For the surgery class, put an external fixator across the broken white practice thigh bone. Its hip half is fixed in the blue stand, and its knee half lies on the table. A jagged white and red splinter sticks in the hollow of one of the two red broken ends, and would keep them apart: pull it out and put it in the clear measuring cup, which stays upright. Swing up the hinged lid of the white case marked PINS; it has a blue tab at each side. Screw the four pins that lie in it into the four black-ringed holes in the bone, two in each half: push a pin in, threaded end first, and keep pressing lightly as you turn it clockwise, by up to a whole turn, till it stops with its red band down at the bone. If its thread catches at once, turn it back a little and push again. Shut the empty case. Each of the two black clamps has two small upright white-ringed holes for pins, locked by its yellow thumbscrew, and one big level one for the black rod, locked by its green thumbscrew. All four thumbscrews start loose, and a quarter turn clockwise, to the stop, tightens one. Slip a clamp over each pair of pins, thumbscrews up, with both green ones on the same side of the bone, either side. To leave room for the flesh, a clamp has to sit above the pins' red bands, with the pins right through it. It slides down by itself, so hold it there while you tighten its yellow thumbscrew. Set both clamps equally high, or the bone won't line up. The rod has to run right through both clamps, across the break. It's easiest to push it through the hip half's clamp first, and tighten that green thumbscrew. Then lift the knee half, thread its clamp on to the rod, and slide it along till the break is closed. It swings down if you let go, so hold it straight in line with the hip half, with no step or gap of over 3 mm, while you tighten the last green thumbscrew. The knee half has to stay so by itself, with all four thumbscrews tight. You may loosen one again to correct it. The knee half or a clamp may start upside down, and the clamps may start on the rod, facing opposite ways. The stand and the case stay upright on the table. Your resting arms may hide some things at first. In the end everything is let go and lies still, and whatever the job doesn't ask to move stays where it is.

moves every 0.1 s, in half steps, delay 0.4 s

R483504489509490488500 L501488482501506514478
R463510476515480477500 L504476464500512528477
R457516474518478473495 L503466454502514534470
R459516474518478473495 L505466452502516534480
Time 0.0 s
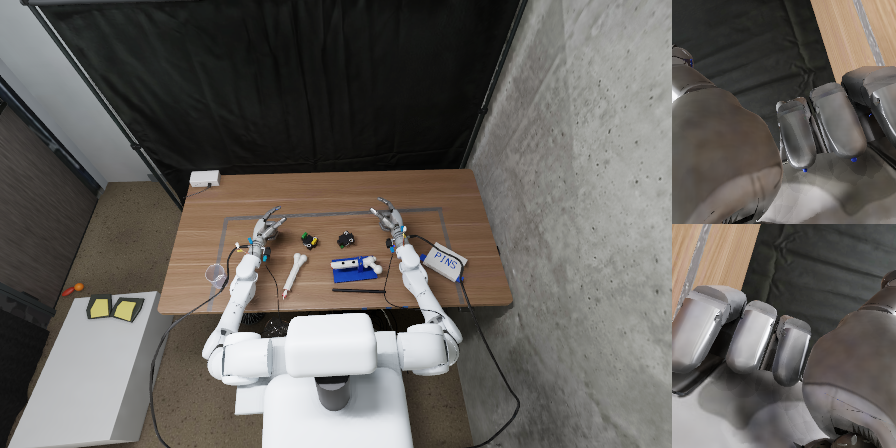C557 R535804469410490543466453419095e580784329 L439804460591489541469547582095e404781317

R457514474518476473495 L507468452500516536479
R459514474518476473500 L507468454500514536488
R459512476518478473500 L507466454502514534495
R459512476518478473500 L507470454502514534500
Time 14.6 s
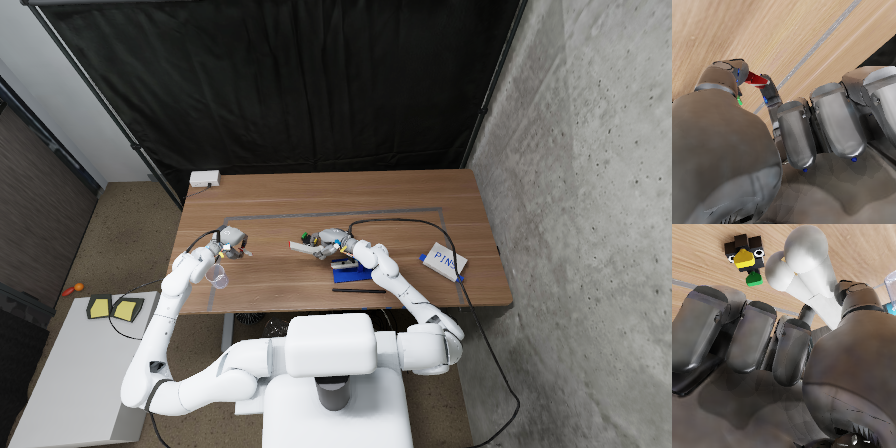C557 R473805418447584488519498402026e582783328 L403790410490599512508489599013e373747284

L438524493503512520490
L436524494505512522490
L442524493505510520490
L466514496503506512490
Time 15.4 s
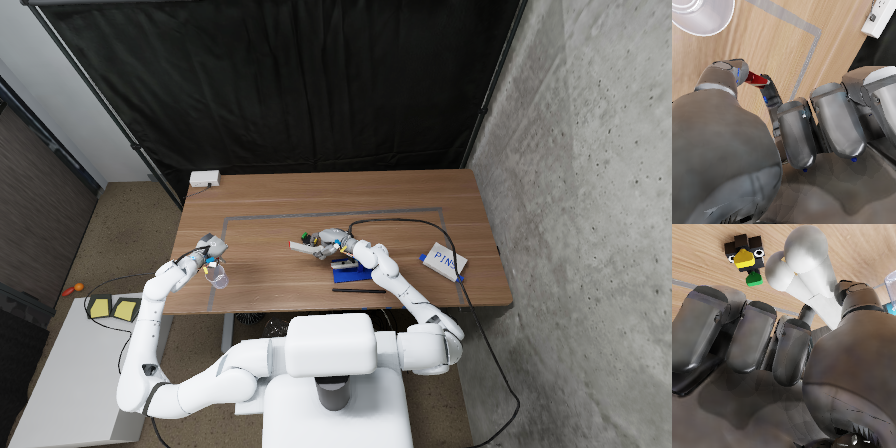C557 R473805418447584488519498402026e582783328 L380799408463590522527488595013e373745282

L482506497502502506490
L486506497502502506490
L486506499502504504490
L488506499502504504490
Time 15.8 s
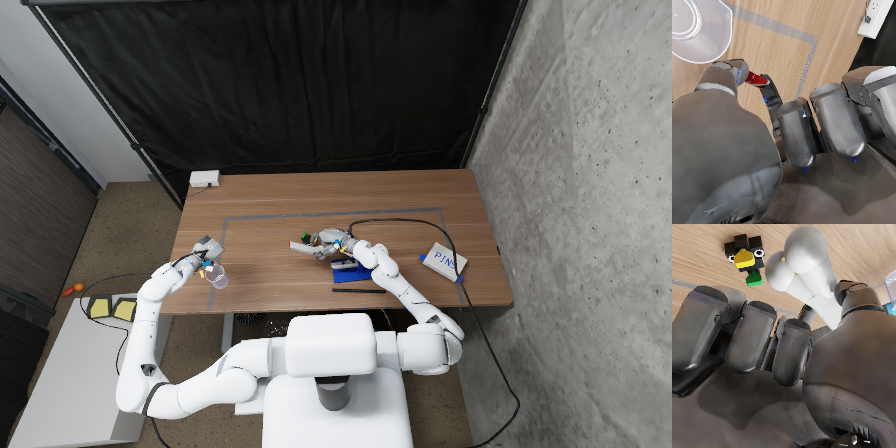C557 R473805418447584488519498402026e582783328 L375801407458587525532489594013e373745282

L484506499500502506490
L490504497
L496502500
hold
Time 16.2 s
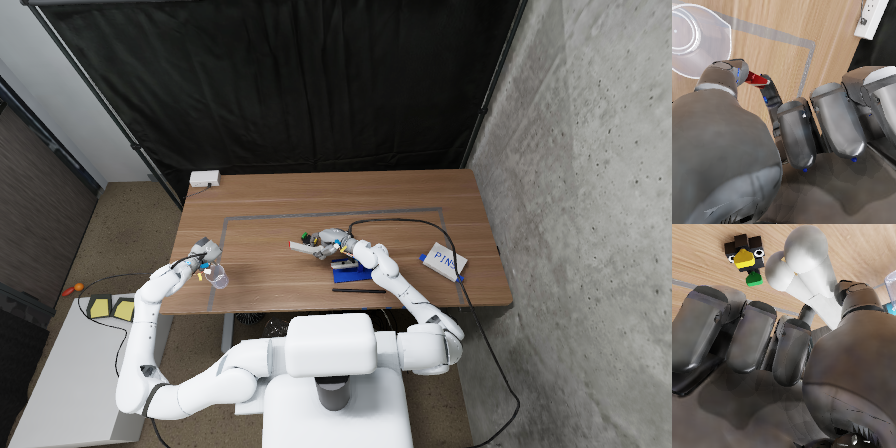C557 R473805418447584488519498402026e582783328 L372802407456586527535489593013e373745282

hold
hold
R496494500499502516490 L499518484486500503490
R490490499496502532490 L498538470471500508490
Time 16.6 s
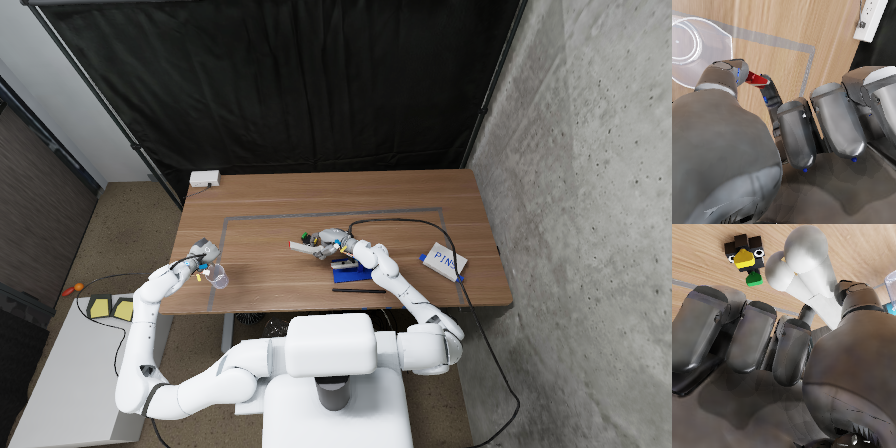C557 R473805418447584488519498402026e581784327 L371803407454585527535490593013e372743283

R492494500494504538490 L498550470473500509490
R496496502492506538490 L499554474480500505490
R494496502492506536490 L501554480488500501490
R494498502494504532490 L501546488e506526500
R496498500497504524490 L500534494e508530496
R496496500495504524490 L504526500
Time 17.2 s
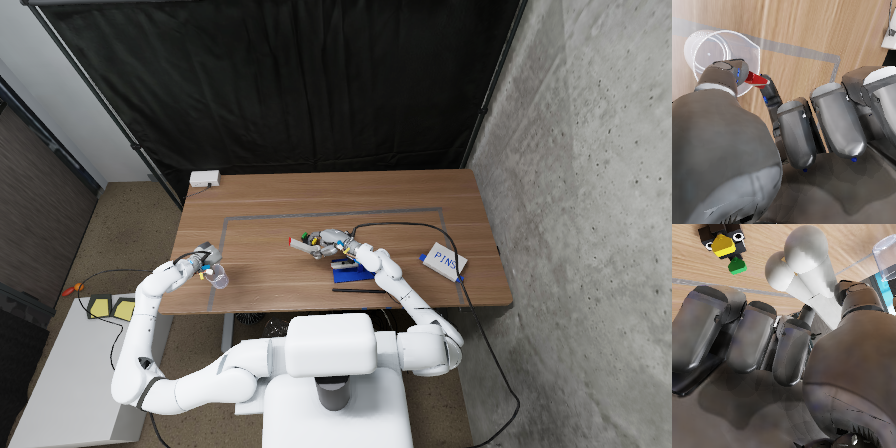C557 R470802418428568487518500402026e580786323 L370811401451586512535507593013e371741286

R494492500494504528490 L502520502
R496496502497502524490 L502518500
R494498502495502526490 L502510500500500500514
R492494502494504530490 L500502502500500500511
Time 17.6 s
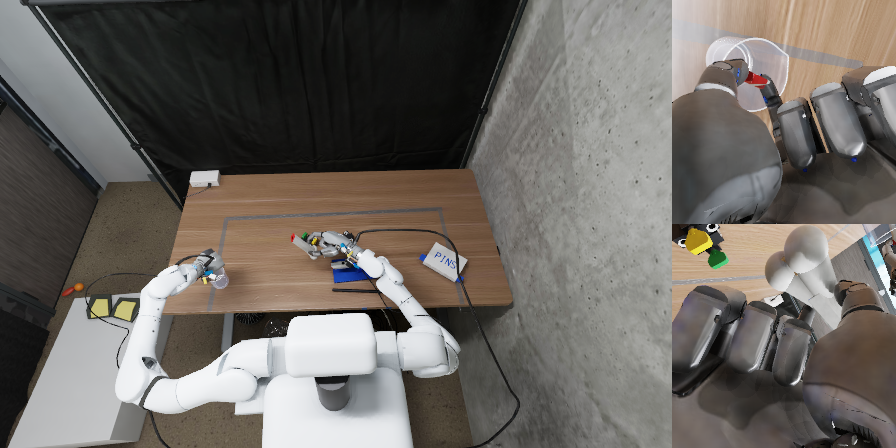C557 R468800418416553487515500401026e577788319 L370819400450586511535509593013e372743286

R492496500497504524490 L500500502500500500508
R490498495495502524490 Le504514498
R490492497494502530490 Le506516498
R490496497497502524490
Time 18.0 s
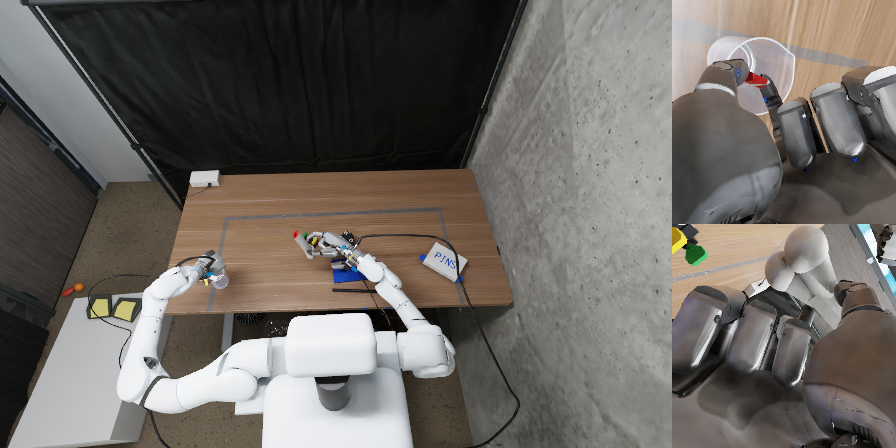C557 R467798419407535488513501401026e573790318 L370821400450586510535509593019e372744287

R494502500497502512490
hold
hold
R500496500
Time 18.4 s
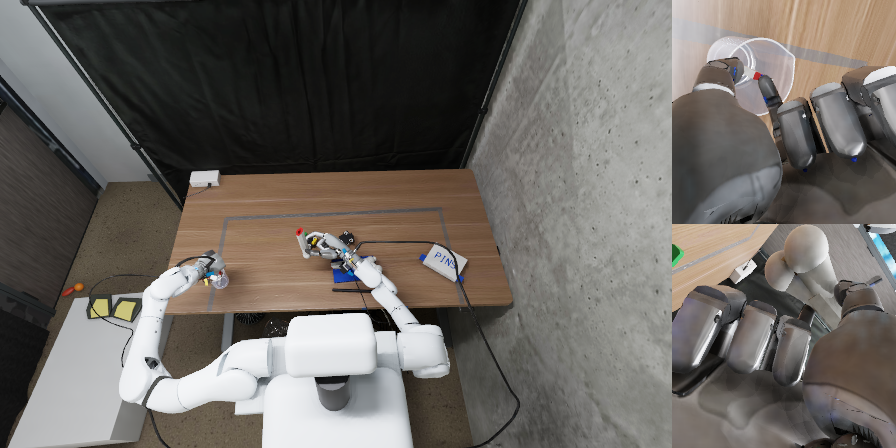C557 R465797418402519489511500401026e568791317 L370821400450586510535509593019e373746287

R500496500
hold
hold
hold
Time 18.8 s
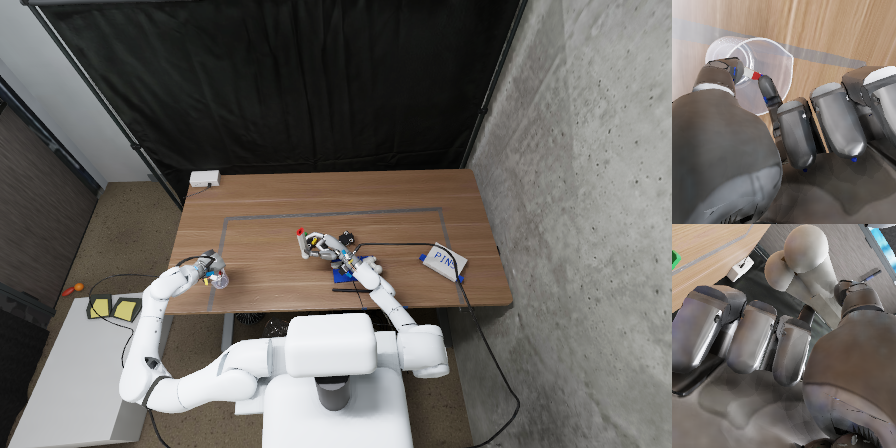C557 R465797418402517489511500401026e567792317 L370821400450586511535509593019e373746287

hold
L500472500
L500446500
L504430506502498496500
L508434506502498492500
L520452507499496484500
L530466510497496476500
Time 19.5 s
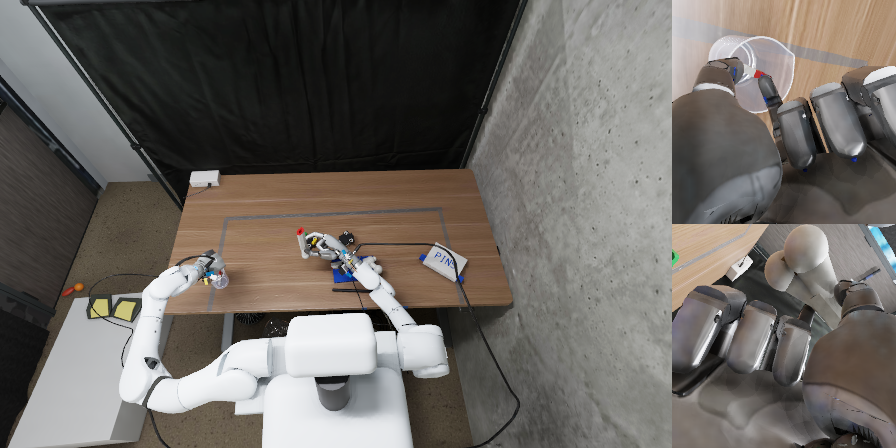C557 R465797418402517489511500401026e567792317 L371817399451586510535509593019e372745287

L535480512498494470500
L541488512496492464500e501508520
L545490513496492462506e503514522
L547490515496492462506
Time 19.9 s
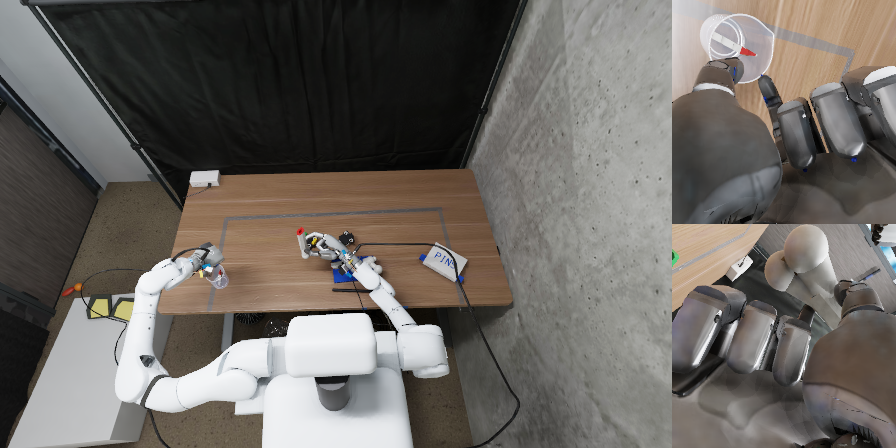C557 R465797418402517489511500401026e567792317 L376807401461592509534506594019e372743288

L547490515496492462505
L545492513496492462500
L545492513496492462500
L547494513494492462500e509530519
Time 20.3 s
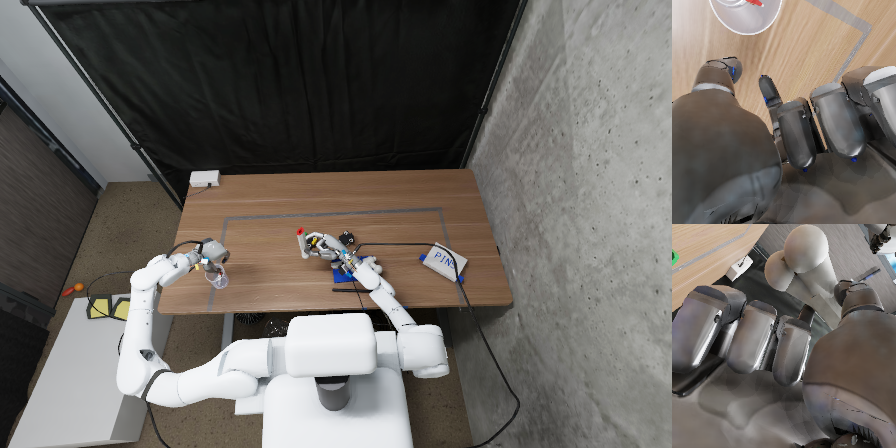C557 R465797418402517489511500401026e567792317 L387804403487599505530499595023e371743292

L547494513494492462500e511536519
L551492515496492462500
L549490515496494462506
L549494513494494462506
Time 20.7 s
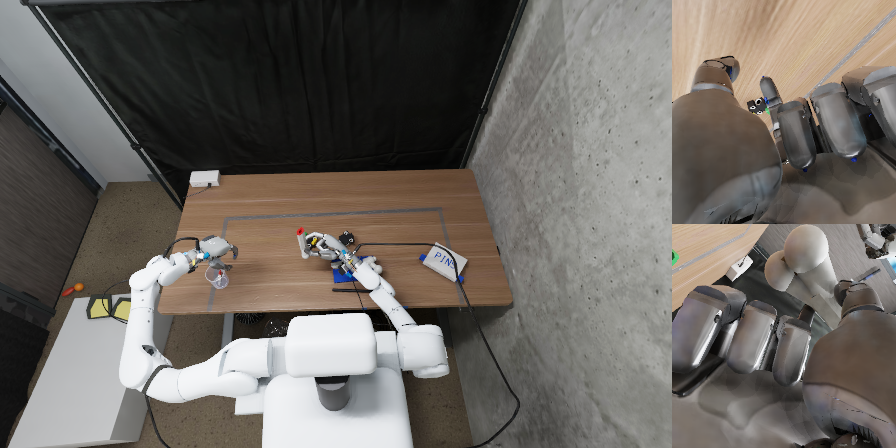C557 R465797418402517489511500401026e567792317 L397801405515599502525494597025e372745295

L551496511494492462505
L551496511496492462500
L551496511496492460500
L551494513494492460500
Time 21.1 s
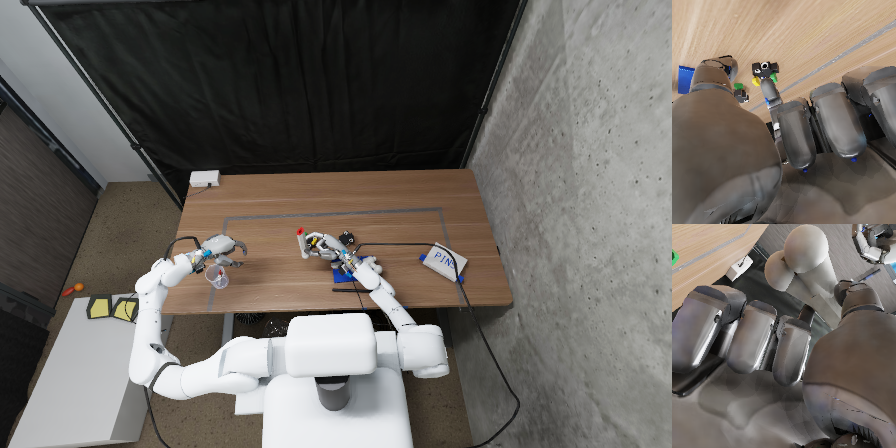C557 R465797418402517489511500401026e567792317 L408798408542591501518491598030e374751298

L553494513494492460500
L553494513494494462500
L553494513494494462506
L553494513496492462506
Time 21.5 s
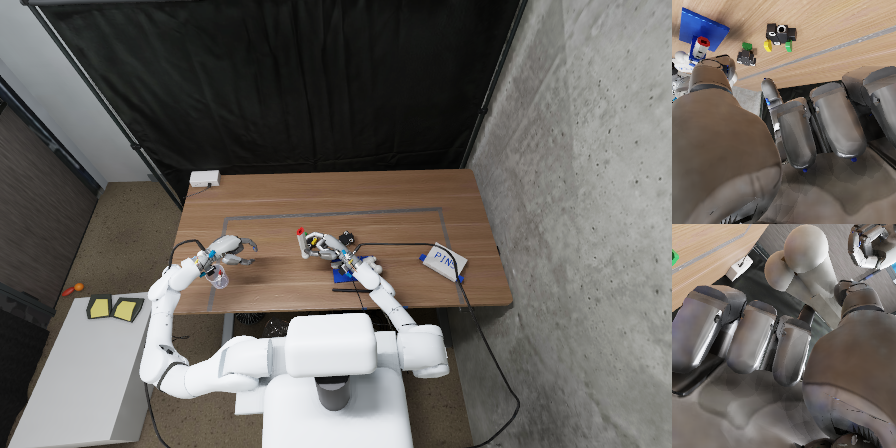C557 R465797418402517489511500401026e567792317 L419796410565576501510490599032e378759299

L553494511496492460505
L555492511494494460500
L555494511494494460500
L553492513494492460500
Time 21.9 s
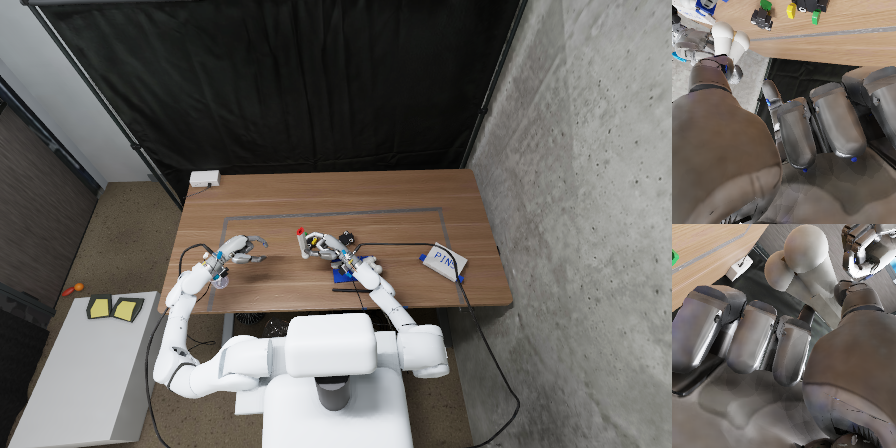C557 R465797418402517489511500401026e567792317 L429794413583555503503490599036e384767299

L549496511494492464505
L544496508496494470505
L536496506497496474500
L520500505497498484500
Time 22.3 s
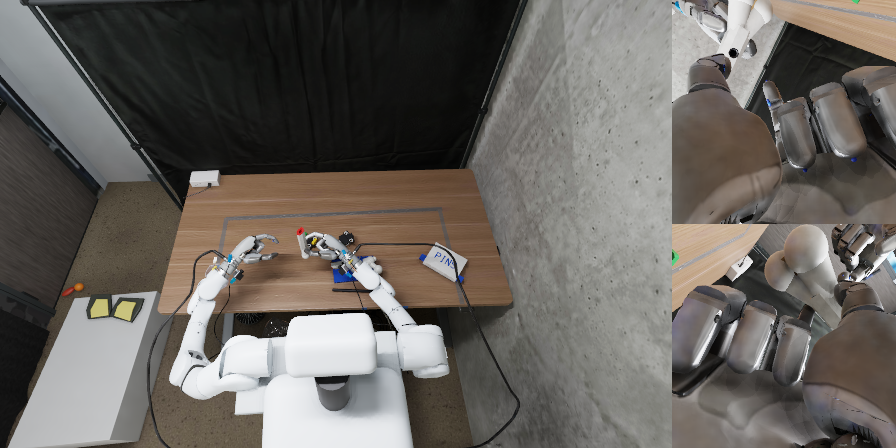C557 R465797418402517489511500401026e567792317 L441791415596527506495494600039e392776299

L514500505499498488500
L514496507499496488500
L516498505499498488500
L514498503497498488500
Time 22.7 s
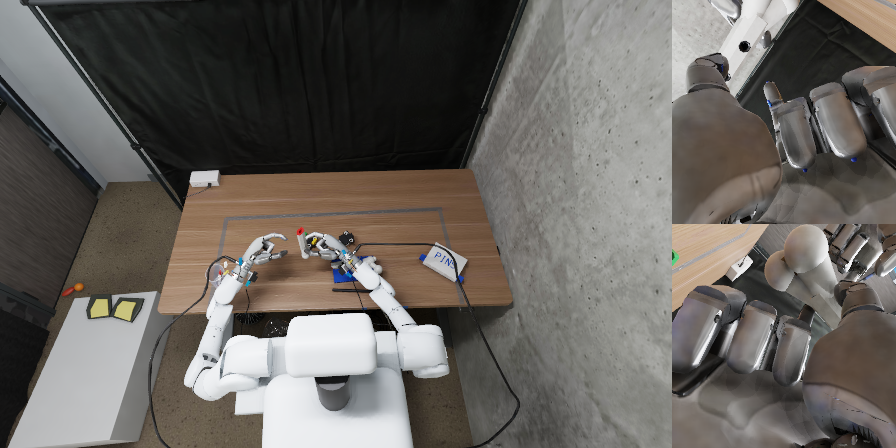C557 R465797418402517489511500401026e567792317 L447791416599513508493497600042e398781299

L514500503499498490500
L514500503499498490500
L512500503499498490500
L506500504498498494500
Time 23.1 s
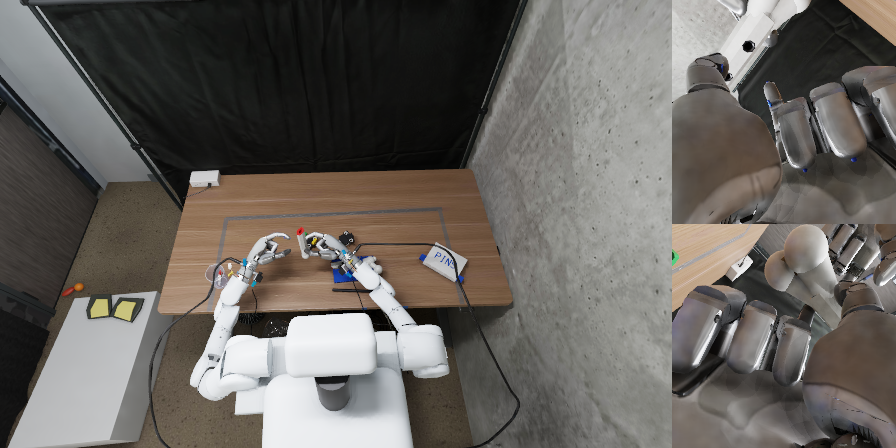C557 R465797418402517489511500401026e567792317 L450790417599505509491498600042e401783299

hold
hold
hold
hold
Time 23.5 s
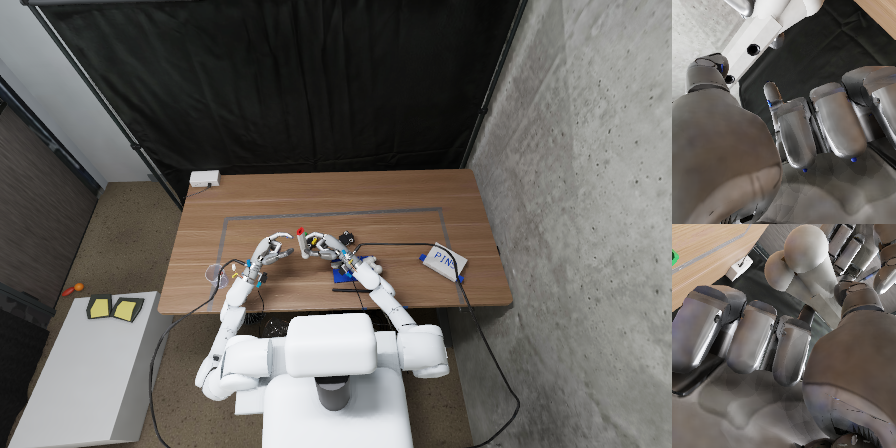C557 R465797418402517489511500401026e567792317 L453789417600499510490499600042e404784299

L514502505498498496500
L530502506498496494500
L532502502498498494500
L526502501
L522502503
L522500501
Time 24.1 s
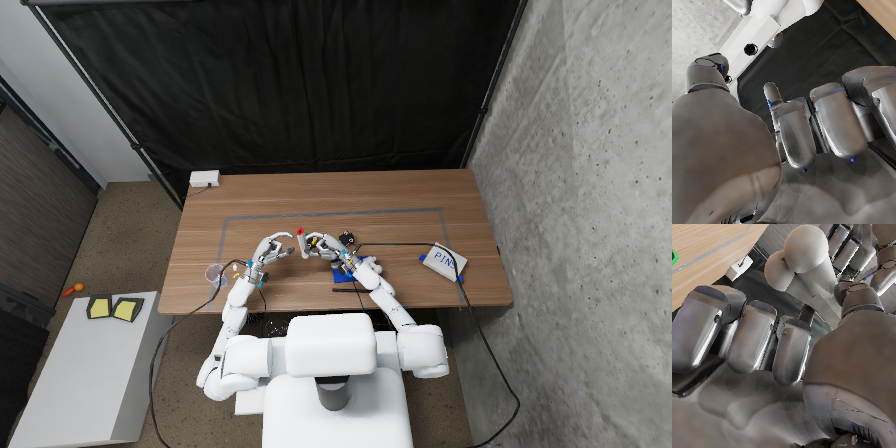C557 R465797418402517489511500401026e567792317 L455790418599498512488500599042e405785299

L512498501
L510498501
L512498501
L516498501
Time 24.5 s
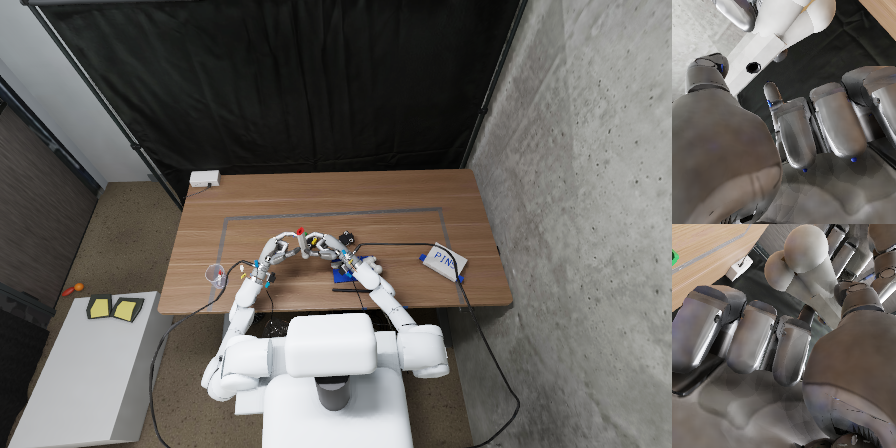C557 R465797418402517489511500401026e567792317 L460790419599496512488501599042e408786299

L516500501
L512500501
L506498500500500500460
L502498500500500500460
